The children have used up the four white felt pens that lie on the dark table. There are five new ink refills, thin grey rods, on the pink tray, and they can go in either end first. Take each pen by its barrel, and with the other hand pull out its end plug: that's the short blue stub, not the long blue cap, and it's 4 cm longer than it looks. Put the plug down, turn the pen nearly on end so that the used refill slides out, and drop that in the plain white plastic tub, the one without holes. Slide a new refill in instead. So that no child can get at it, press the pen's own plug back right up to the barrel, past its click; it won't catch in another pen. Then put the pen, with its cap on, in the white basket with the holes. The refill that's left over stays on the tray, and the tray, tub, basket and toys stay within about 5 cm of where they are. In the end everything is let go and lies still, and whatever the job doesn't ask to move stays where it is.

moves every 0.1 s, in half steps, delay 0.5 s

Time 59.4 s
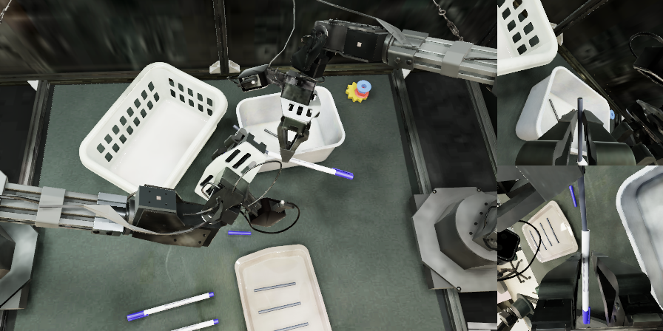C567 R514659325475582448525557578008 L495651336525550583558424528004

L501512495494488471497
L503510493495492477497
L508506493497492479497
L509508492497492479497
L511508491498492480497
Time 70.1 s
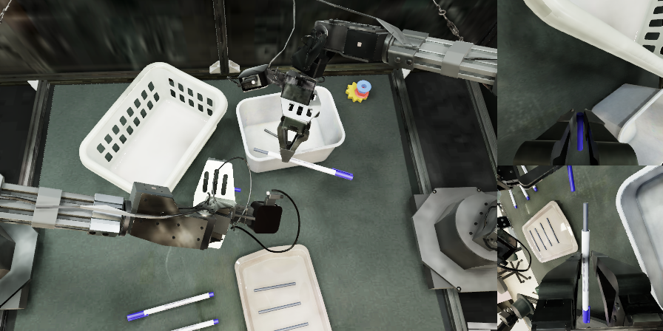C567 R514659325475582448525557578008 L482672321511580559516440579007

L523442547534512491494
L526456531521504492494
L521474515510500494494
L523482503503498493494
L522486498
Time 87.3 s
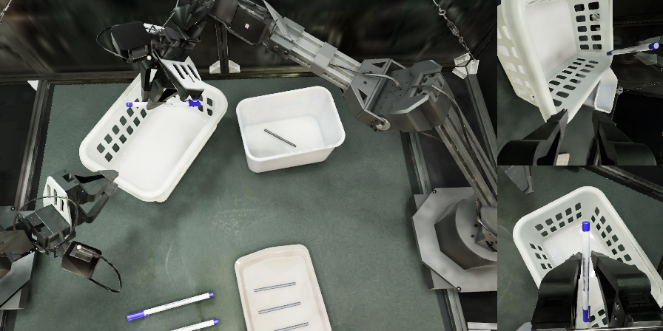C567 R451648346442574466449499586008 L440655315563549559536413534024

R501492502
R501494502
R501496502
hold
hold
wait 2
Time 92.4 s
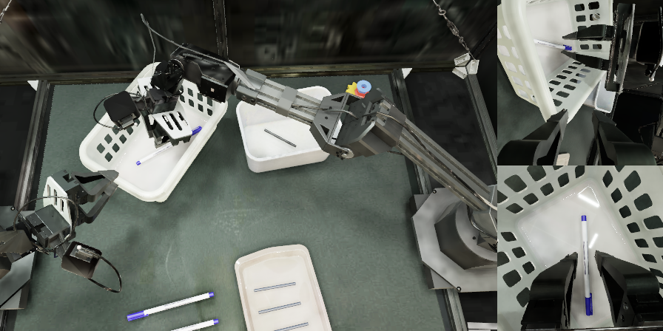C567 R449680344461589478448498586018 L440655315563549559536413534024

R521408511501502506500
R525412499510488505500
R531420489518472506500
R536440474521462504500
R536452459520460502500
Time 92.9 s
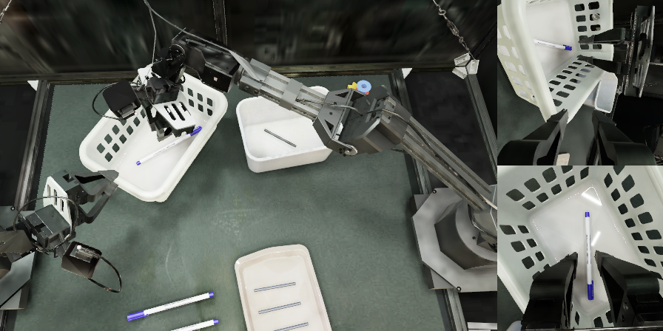C567 R452669345462590478448499585018 L440655315563549559536413534024

R535466449520458502506
R533476443522458501506
R533486443522458501506
R534490444520458502500
R534494444519458500500
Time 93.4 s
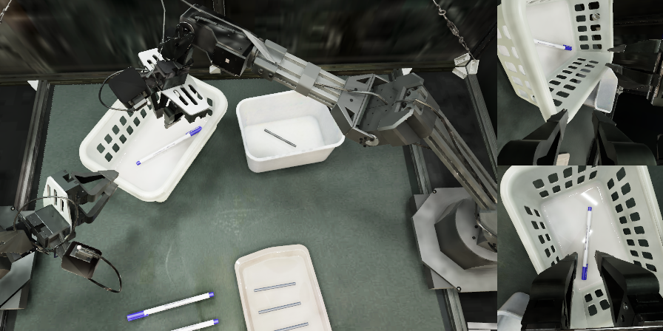C567 R458659343464591480433489573018 L440655315563549559536413534024

R534496447518458499500
R534496447518458499500
R535498446516456500500
R535498446516456500500
R534500447515456498500
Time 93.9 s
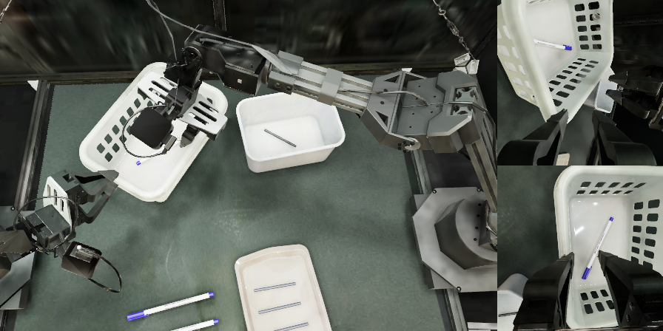C567 R465659332470594483413480545025 L440655315563549559536413534024

R535500446515456498500
R535502446514456496500
R535502446514456496500
R535504446514456496500
R532506445512456497500
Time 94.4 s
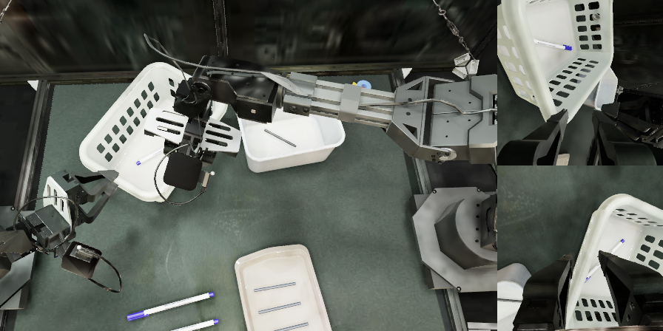C567 R471660321476596486403477511025 L440655315563549559536413534024

R530510445511454496500
R525512445511454496500
R524512446513456494500
R518514445512456493500
R514516442510454494500
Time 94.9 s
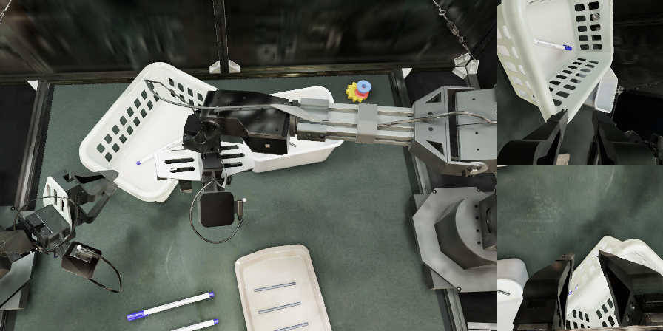C567 R477662309482598489405480475025 L440655315563549559536413534024

R510522443509454492500
R506530448508454490500
R500538449510454489500
R493538450510454489500
R492538449507454489500
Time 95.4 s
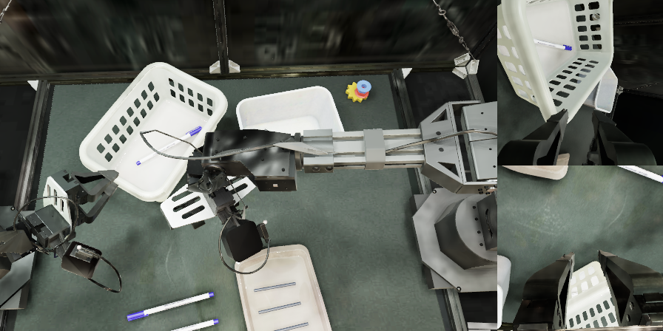C567 R479664296488599492421485440025 L440655315563549559536413534024

R491538450507454489500
R492540451507454489500
R491540454507454489500
R491542454507454489500
R490544457506454487500
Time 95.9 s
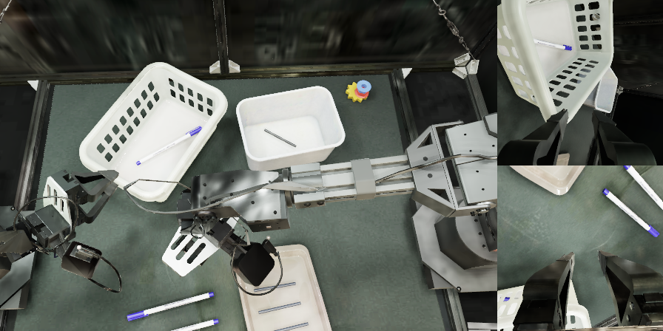C567 R477668284494600495447492416025 L440655315563549559536413534024

R490548460504454488500
R491552466504454488500
R491556473504454488500
R491560477504456488500
R498544489503472489500
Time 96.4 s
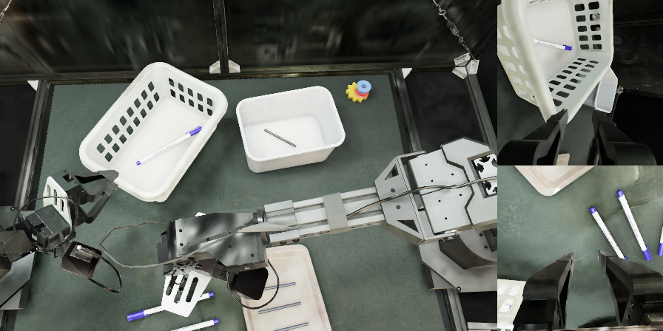C567 R474674275500600497475497403025 L440655315563549559536413534024

R500540496503486493500
R499540498502496496500
R500542500
R502532499
R504528500502496496500
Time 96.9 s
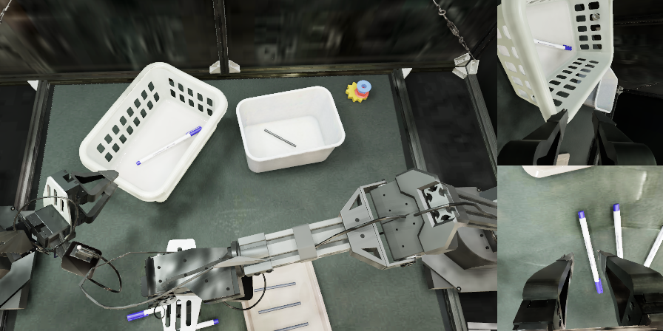C567 R471684268507600500507499400025 L440655315563549559536413534024

R504528500502496496500
R507528500
R507528500
R508528502
R513532502503498493500
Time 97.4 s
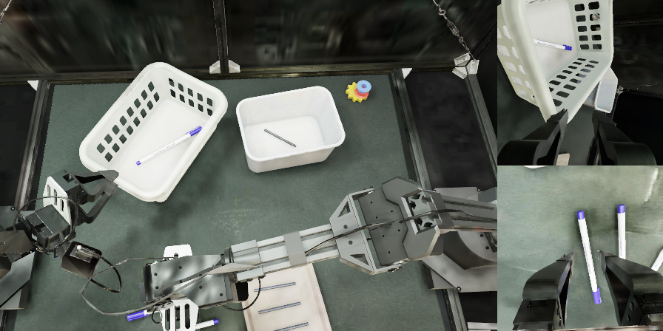C567 R469689268507600500508499400025 L440655315563549559536413534024

R515528502503498493500
R513522502503498493500
R513518502503498493500
R513518502503498493500
R511514503504498495500
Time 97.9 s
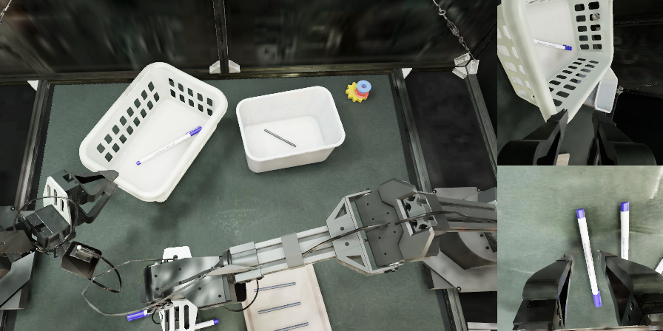C567 R468692267506600499508499400025 L440655315563549559536413534024

R511512503
R510510501
R508508502
R505506501
R504504502
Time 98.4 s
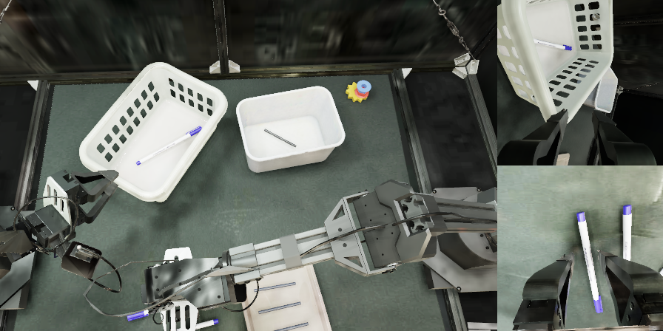C567 R469694268507600500509499400025 L440655315563549559536413534024

hold
hold
hold
hold
R499504498
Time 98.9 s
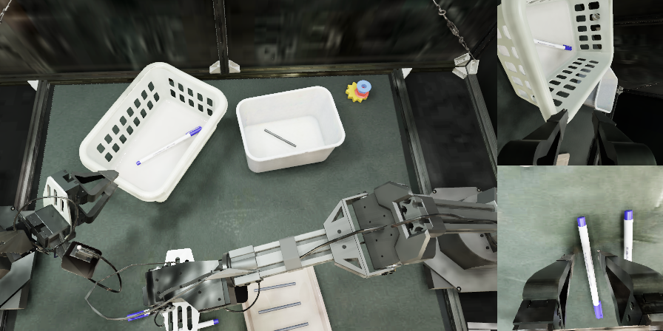C567 R470695268509600501509500400025 L440655315563549559536413534024

R499510498
R499510498
R499504498
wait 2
R499500498498500501475
R499500498498500501475
R498502501500500500487
R499502503500500500493
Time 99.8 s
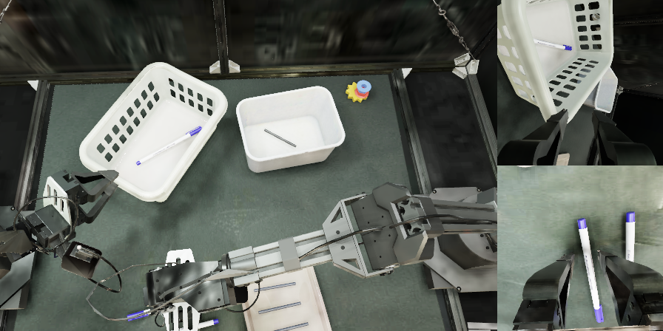C567 R470696268509600501509500400025 L440655315563549559536413534024

R499500505500500500493
R497500507500502500493
R500478504
R505458504
R510432505
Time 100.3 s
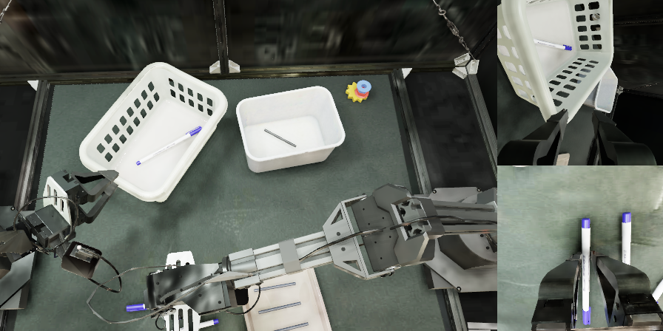C567 R470696267509600501510500400008 L440655315563549559536413534024

R512406504
R511402503498500508493
R513410502500518507493
R517418501501534506493
R512438500504562507493
R503456498507580508493
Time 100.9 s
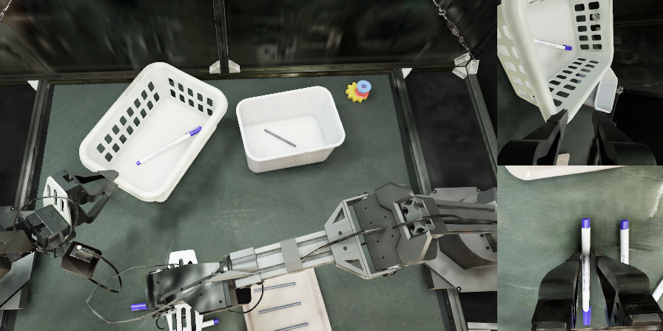C567 R473691267512599502510501400008 L440655315563549559536413534024

R498470497509600506493
R496472493510614505493
R493474492511620507493
R491478494511620507493
R493484492511620507493
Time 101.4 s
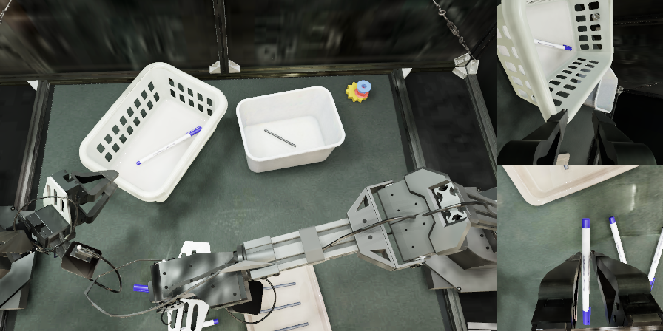C567 R477681269511599501475504403008 L440655315563549559536413534024

R494488494510622505493
R494494494509622504493
R491494494510622505493
R491494496510622505493
R490492499510622505493
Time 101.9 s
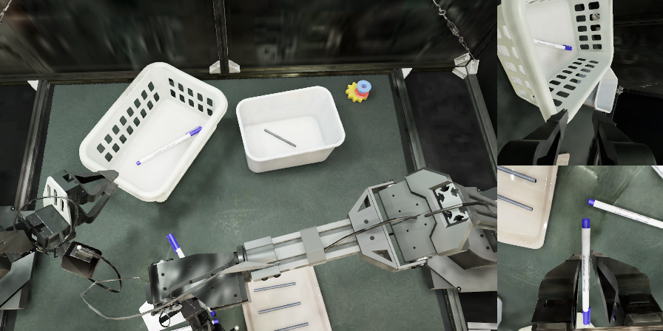C567 R477678268510599502403510477008 L440655315563549559536413534024

R490492499508612505493
R489492502508600505493
R503484524494574509493
R516474546483552515493
R525456569478538518493
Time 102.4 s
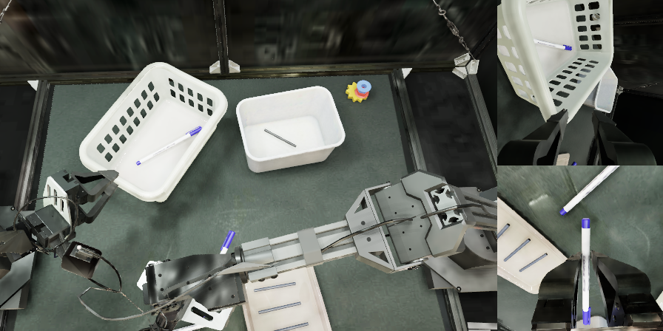C567 R477679267511599502422507562008 L440655315563549559536413534024

R527442572479532520493
R533446571482530516493
R521458546487520513493
R522460545487518513493
R527460552484520512493
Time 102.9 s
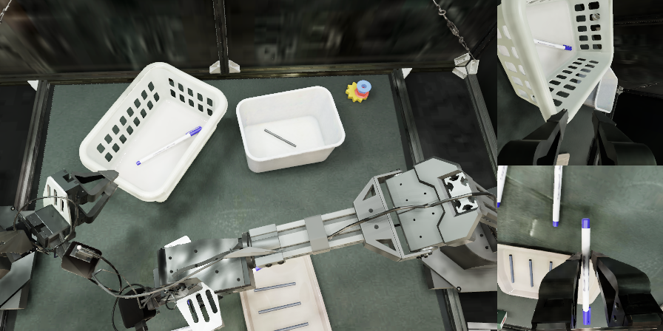C567 R482679273508599493464509593008 L440655315563549559536413534024

R532456565482524513493
R520462553487520513493
R522466552486520511493 L515502505500496500500
R529466552483520510493 L528504511500492500500
R534462564483524510493 L540500516499490498500
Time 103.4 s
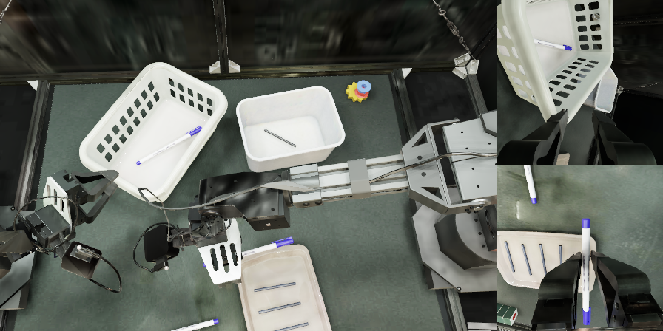C567 R490674284501598482480518596008 L440655315563549559536413534024

R521468555487520510493 L530496515499490498500
R525470553486518508493 L542496519501488497500
R529470552484518508493 L558496523501484497500
R538466566482524509493 L570498530501480497500
R526472554486520508494 L549494524500484496500
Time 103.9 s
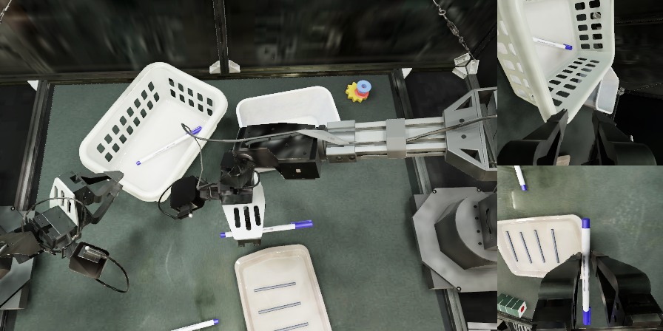C567 R498669298493595470496529595008 L444656316561550561537414534024

R527474552485518507493 L549494524500486496500
R529474552483518506494 L559494525500484496500
R539472565480522505493 L571494532500480496500
R528476553487520506493 L549492527500484496500
R521480543484518505493 L552490527500482496500
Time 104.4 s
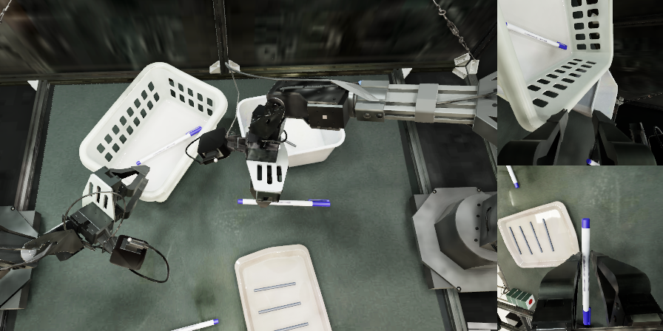C567 R505665309487592462507539592008 L455658319555550566534414537024

R519480535481518504494 L563490527500480496500
R522480540479522503493 L571490532501480497500
R514486531486516504493 L573490533501480497500
R503490517493508504494 L574490534500478496500
R497492502 L574488534500478496500
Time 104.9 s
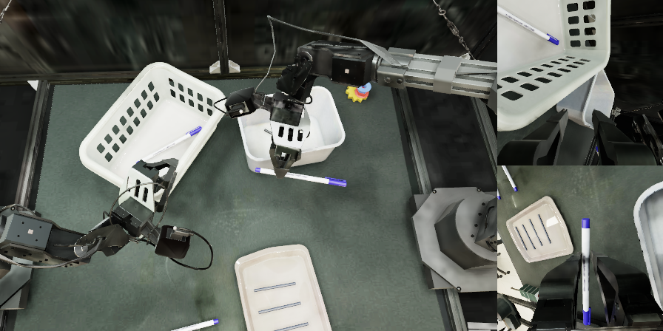C567 R512663319481586454518550585008 L467659323548550572530414540024

R496494500 L571486529500480496500
R494496501 L566484524500480496500
R494496501 L559480516500484493500
R496496500 L548478513500486493500
R497496502 L533478513500490493500
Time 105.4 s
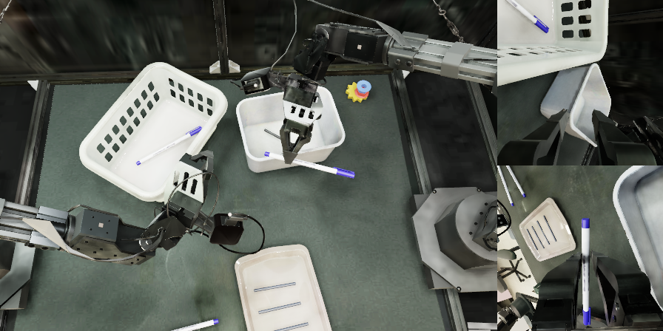C567 R515661325476582448526557578008 L483661328537550578525414544024

L527476510500490496500
L523474507500492496500
L520474506501492495500
L521472504500494493500
L520472502500496493500
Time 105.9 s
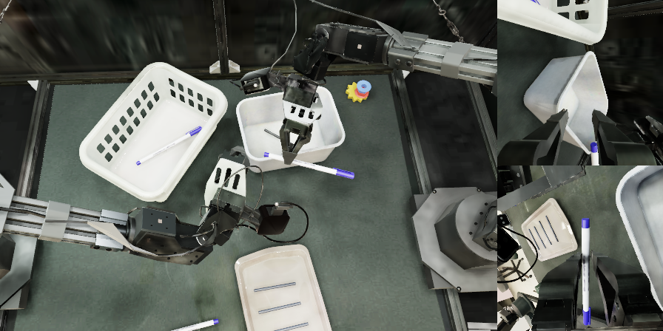C567 R515660324476581447525558578007 L495662330529550581520413546024

L521472499500496493500
L521470499500496493500
L516470500500498496500
L510470501
L505470501500498493500
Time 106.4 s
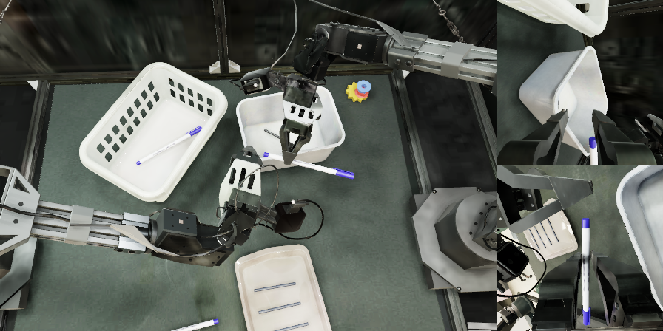C567 R515660324475581447525558578007 L499663330525550583518413547024

L504468502500498493500
L504468502500500493500
L504472500500500493500
L503474498500500493500
L503476501
